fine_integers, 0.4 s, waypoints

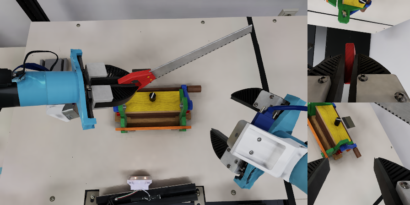R 216 -179 217, 65 38 -65, 75 -46 48, 68. L 291 11 218, 20 -89 -42, 96 26 -9, 12. Camera 105 -31 619, 34 -1 -94, -3 -100 0
21567,-17915,21746,22973,15947,12772,6816,29120,1080,21796,12356,17262,-9042,1204

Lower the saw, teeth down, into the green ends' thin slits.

18295,-15518,22579,24186,16694,13496,6780,24023,3754,18575,14289,17271,-8547,0
